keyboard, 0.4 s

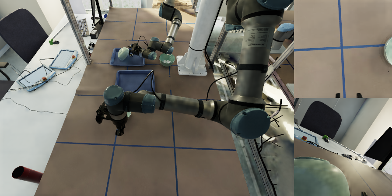R -188 916 1270, -78 18 60, 44 -53 73, 36. L -132 750 340, -3 100 0, 9 0 100, 29. Camera 999, 0 81 59, 100 0 0

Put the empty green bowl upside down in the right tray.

R> d14 f13 s4 k10 e3 l1 x1
